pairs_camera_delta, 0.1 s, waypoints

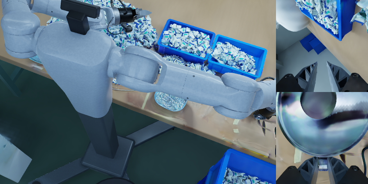R 506 108 1265, -1 45 89, 93 32 -16, 11. L 47 -363 1349, 91 -20 37, -39 -3 92, 18. Camera 1225, 0 -45 -89

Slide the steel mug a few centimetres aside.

R: position x=-10 y=+17 z=-9 rotation rx=-0.2 ry=+0.1 rz=-0.1 grip=-11 | L: position x=+0 y=+0 z=+0 rotation rx=-0.2 ry=+0.0 rz=+0.1 grip=+1
